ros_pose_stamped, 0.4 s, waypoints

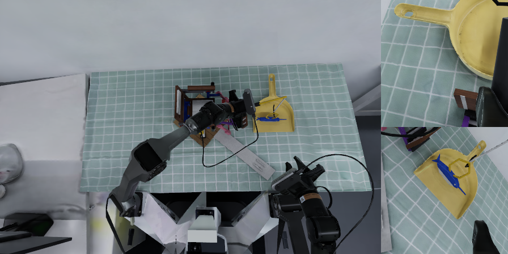R 122 -293 270, 82 3 -57, 46 -64 62, 27. L 362 -172 163, 37 -61 -70, -93 -22 -29, 15. Camera 0 -11 1062, 30 6 -95, 1 -100 -6
right_pose: {position: {x: 0.1217, y: -0.2928, z: 0.2704}, orientation: {x: 0.798, y: 0.385, z: 0.425, w: 0.184}}
right_gripper: {position: 0.0273}
left_pose: {position: {x: 0.3618, y: -0.1724, z: 0.1629}, orientation: {x: 0.689, y: -0.614, z: 0.368, w: 0.115}}
left_gripper: {position: 0.0149}

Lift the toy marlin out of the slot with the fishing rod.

right_pose: {position: {x: 0.1211, y: -0.2930, z: 0.2709}, orientation: {x: 0.798, y: 0.386, z: 0.425, w: 0.184}}
right_gripper: {position: 0.0281}
left_pose: {position: {x: 0.3659, y: -0.1763, z: 0.1569}, orientation: {x: 0.705, y: -0.613, z: 0.346, w: 0.086}}
left_gripper: {position: 0.0000}
